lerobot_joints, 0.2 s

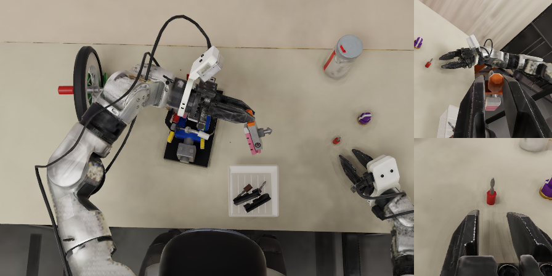R joints -1 -63 19 21 56 -19 36, 277 -272 25, 78 47 -42, 51 -86 -1, 26. L joints -86 42 -60 31 -91 48 -61, 295 -47 226, -22 -96 -16, -75 6 66, 12. Camera 72 8 938, 25 1 -97, 5 -100 0
{"right_j1.pos": -0.7, "right_j2.pos": -63.0, "right_j3.pos": 18.9, "right_j4.pos": 21.4, "right_j5.pos": 55.9, "right_j6.pos": -18.9, "right_j7.pos": 36.4, "right_grip.pos": 31, "left_j1.pos": -86.4, "left_j2.pos": 42.5, "left_j3.pos": -60.1, "left_j4.pos": 31.2, "left_j5.pos": -91.0, "left_j6.pos": 48.0, "left_j7.pos": -60.6, "left_grip.pos": 14}

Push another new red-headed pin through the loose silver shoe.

{"right_j1.pos": -6.2, "right_j2.pos": -59.9, "right_j3.pos": 20.9, "right_j4.pos": 24.4, "right_j5.pos": 53.2, "right_j6.pos": -17.2, "right_j7.pos": 35.7, "right_grip.pos": 32, "left_j1.pos": -86.4, "left_j2.pos": 42.5, "left_j3.pos": -60.1, "left_j4.pos": 31.3, "left_j5.pos": -91.0, "left_j6.pos": 48.0, "left_j7.pos": -60.6, "left_grip.pos": 0}
